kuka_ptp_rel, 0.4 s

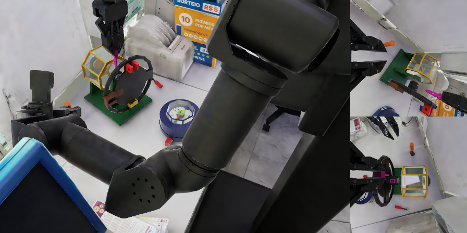R joints -77 -23 81 -88 -162 12 -84, 467 7 281, 3 9 -100, -27 -96 -9, 14. L joints -21 30 -13 -79 -4 16 -67, 520 194 160, 29 -71 -65, -92 -38 0, 22. Camera -21 596 847, 27 -58 -77, -90 -43 0

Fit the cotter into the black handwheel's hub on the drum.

R: PTP_REL {A1 0.98, A2 -1.30, A3 1.59, A4 -0.19, A5 1.17, A6 0.49, A7 2.23}
R: GRIP(0.0)
L: GRIP(22.7)
